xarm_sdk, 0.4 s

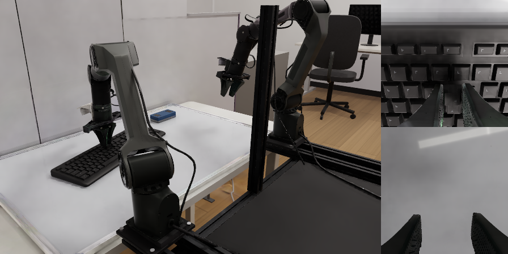R 242 -317 160, 25 13 -96, -17 -97 -18, 39. L 416 127 55, 0 1 -100, 27 -96 -1, 14. Camera -427 667 480, 61 -70 -36, -75 -66 0
right.set_servo_cartesian([241.9, -317.5, 159.8, -169.5, -12.6, -12.3])
right.set_gripper_position(332)
left.set_servo_cartesian([416.2, 127.2, 54.6, -179.7, -0.1, 15.5])
left.set_gripper_position(115)

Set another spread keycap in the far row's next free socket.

right.set_servo_cartesian([242.0, -317.4, 159.9, -169.5, -12.6, -12.3])
right.set_gripper_position(341)
left.set_servo_cartesian([411.6, 127.1, 49.0, -179.2, -0.3, 15.0])
left.set_gripper_position(72)
